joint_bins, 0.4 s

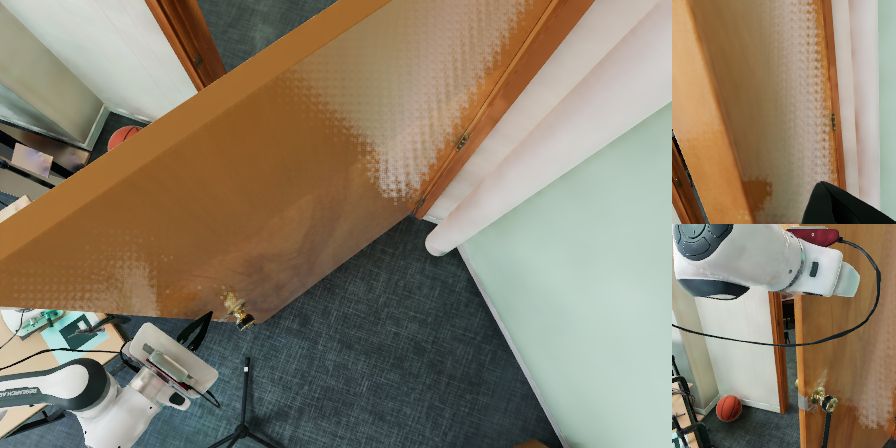R joints 43 -42 -83 -102 29 127 -29, 464 -471 334, 89 32 -33, 28 -95 -16, 0. Camera 684 -668 1527, 12 16 -98, 79 -61 0

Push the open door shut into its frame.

115 128 142 113 131 135 126 0
